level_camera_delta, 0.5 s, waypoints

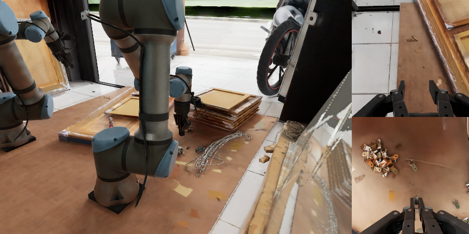R 29 541 1026, 0 100 0, 46 0 -89, 10. L -640 293 1414, 22 90 36, 85 0 -52, 49. Camera 575, 0 41 91, 100 0 0

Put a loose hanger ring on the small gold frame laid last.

R500475501501500500490 L500500500500500500501
